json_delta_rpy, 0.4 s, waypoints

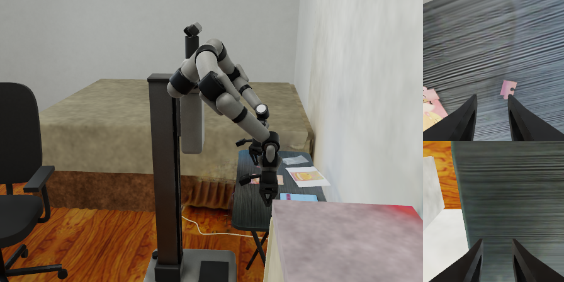R 345 -366 81, 1 0 -100, 5 100 0, 28. L 331 128 36, 0 -1 -100, 34 94 -1, 31. Base. Camera 208 -1732 822, -5 94 -34, 100 6 0

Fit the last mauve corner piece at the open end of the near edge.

{"right": {"position": {"x": -0.1, "y": 0.1, "z": -0.2}, "rotation": {"roll": 0.1, "pitch": 0.1, "yaw": 0.1}, "grip": 0.30}, "left": {"position": {"x": 6.6, "y": 18.5, "z": -1.5}, "rotation": {"roll": 0.3, "pitch": -0.3, "yaw": -5.8}, "grip": 0.35}}
